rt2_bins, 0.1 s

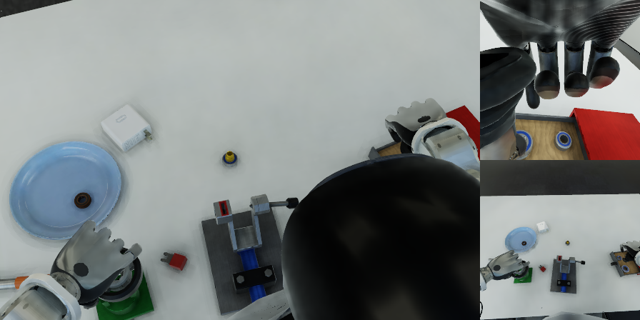R 283 -259 61, -2 -8 -100, -99 15 1, 31, tips -6 -69 136, -7 -113 134, 5 -76 88, 19 -80 85, 30 -85 75. L 203 206 87, 17 11 -98, 63 -78 2, 69, tips -9 57 138, -10 142 132, 7 79 84, 22 81 85, 36 82 77. Camera -32 94 714, 48 -14 -86, -27 -96 0

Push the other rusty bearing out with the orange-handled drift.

0 128 128 128 128 128 128 151 128 128 128 128 128 128 128 128 128 128 128 128 128 128 128 128 128 126 128 128 128 106 128 128 128 128 128 128 128 128 128 128 128 128 128 128 128
